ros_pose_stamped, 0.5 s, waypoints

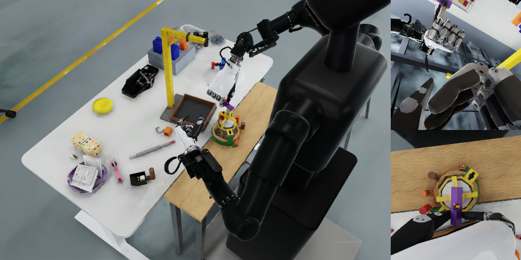R 332 4 183, -26 0 -96, 3 100 -1, 14, tips -15 127 190, -16 169 200, -26 128 150, -48 134 143, -69 139 137. L 360 169 233, 37 -86 35, 85 15 -51, 59, tips 57 116 194, 59 196 201, 60 135 146, 80 139 136, 101 145 128. Camera -145 775 1143, 40 -48 -78, -77 -64 0
right_pose: {position: {x: 0.3319, y: 0.0044, z: 0.1833}, orientation: {x: -0.014, y: -0.991, z: 0.004, w: 0.133}}
right_gripper: {position: 0.0137}
right_thumb: {thumb_x: -0.0146, thumb_y: 0.1266, thumb_z: 0.1902}
right_index: {index_x: -0.0164, index_y: 0.1686, index_z: 0.1995}
right_middle: {middle_x: -0.0263, middle_y: 0.1275, middle_z: 0.1497}
right_ring: {ring_x: -0.0477, ring_y: 0.1339, ring_z: 0.1435}
right_little: {little_x: -0.0688, little_y: 0.1393, little_z: 0.1373}
left_pose: {position: {x: 0.3602, y: 0.1690, z: 0.2332}, orientation: {x: 0.168, y: 0.544, z: -0.628, w: 0.530}}
left_gripper: {position: 0.0595}
left_thumb: {thumb_x: 0.0574, thumb_y: 0.1160, thumb_z: 0.1936}
left_index: {index_x: 0.0589, index_y: 0.1960, index_z: 0.2014}
left_middle: {middle_x: 0.0598, middle_y: 0.1354, middle_z: 0.1461}
left_ring: {ring_x: 0.0797, ring_y: 0.1393, ring_z: 0.1362}
left_little: {little_x: 0.1006, little_y: 0.1446, little_z: 0.1283}

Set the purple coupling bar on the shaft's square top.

right_pose: {position: {x: 0.3278, y: 0.0061, z: 0.1829}, orientation: {x: -0.033, y: -0.990, z: 0.004, w: 0.135}}
right_gripper: {position: 0.0000}
right_thumb: {thumb_x: -0.0146, thumb_y: 0.1264, thumb_z: 0.1902}
right_index: {index_x: -0.0164, index_y: 0.1685, index_z: 0.1995}
left_pose: {position: {x: 0.3602, y: 0.1690, z: 0.2332}, orientation: {x: 0.167, y: 0.544, z: -0.628, w: 0.530}}
left_gripper: {position: 0.0649}
left_thumb: {thumb_x: 0.0574, thumb_y: 0.1165, thumb_z: 0.1936}
left_index: {index_x: 0.0590, index_y: 0.1956, index_z: 0.2015}
